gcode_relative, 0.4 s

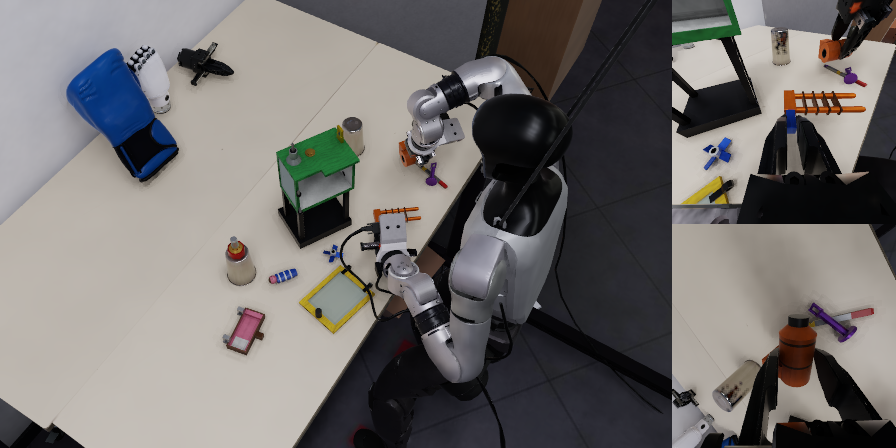R 262 -202 63, 21 -36 -91, -74 54 -39, 38. L 232 15 58, 61 -70 -38, -77 -64 -5, 10. Camera -96 729 1237, 29 -48 -83, -85 -52 0

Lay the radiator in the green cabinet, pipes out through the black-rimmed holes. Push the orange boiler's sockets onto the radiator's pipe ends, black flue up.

T1 G91 G1 X10.5 Y10.4 Z15.0 A21.1 B8.8 C-18.1 S0.0
T2 G91 G1 X37.5 Y56.3 Z49.6 A-0.6 B0.8 C11.1 S0.0
